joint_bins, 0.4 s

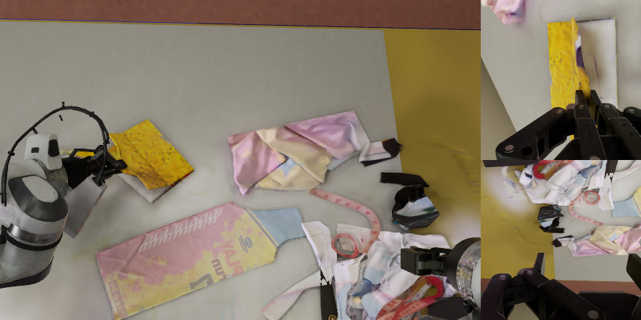R joints -3 -62 -7 -162 -4 125 -8, 342 -293 378, 44 -1 -90, -1 100 -1, 88. L joints 72 53 -61 -131 -22 176 9, 615 260 65, 50 -55 -67, -43 51 -74, 9. Camera 74 -11 1199, 45 1 -90, 3 -100 0

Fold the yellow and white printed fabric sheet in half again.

128 128 128 128 128 128 128 255 128 128 128 128 128 128 128 1
